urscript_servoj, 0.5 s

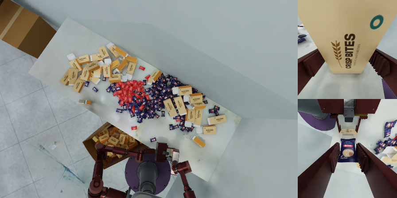R joints 81 106 115 96 -13 53 -63, 321 -110 210, 2 -17 -98, 99 17 -1, 29. L joints 34 70 -10 -109 -33 21 -4, 322 -116 56, 16 -95 -29, -99 -17 1, 67. Camera 585 188 1441, 10 3 -99, 29 -96 0
servoj([1.4169, 1.8449, 2.0022, 1.6837, -0.2205, 0.9215, -1.0956]) # right
rq_move(176) # right
servoj([0.5858, 1.2235, -0.1759, -1.8978, -0.5791, 0.3702, -0.0763]) # left
rq_move(70) # left

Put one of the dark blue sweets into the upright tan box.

servoj([1.3791, 1.8310, 1.9976, 1.7019, -0.2560, 0.8687, -1.0727]) # right
rq_move(187) # right
rq_move(79) # left
